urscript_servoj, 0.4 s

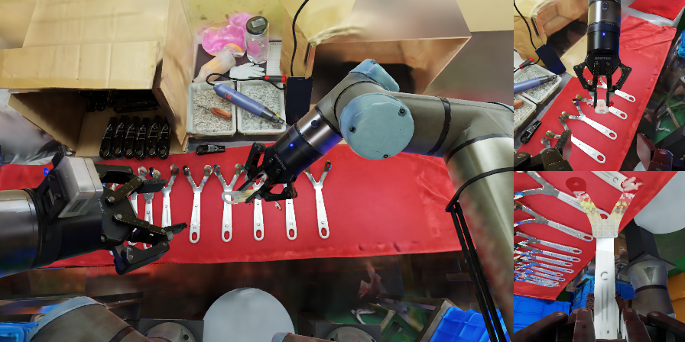R joints 82 -92 109 -69 -53 -143, 342 26 250, -42 66 -62, -84 -54 0, 23. L joints 61 -140 125 -111 -107 204, 274 134 395, 33 -53 -78, -84 -54 1, 71. Camera 177 -1 788, 37 2 -93, 2 -100 -1
servoj([1.4288, -1.5977, 1.9101, -1.2089, -0.9330, -2.4976]) # right
rq_move(187) # right
servoj([1.0694, -2.4434, 2.1857, -1.9307, -1.8707, 3.5529]) # left
rq_move(50) # left

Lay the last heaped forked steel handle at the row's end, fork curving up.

rq_move(254) # right
servoj([0.9506, -2.3549, 2.3346, -2.1938, -1.8017, 3.4530]) # left
rq_move(51) # left
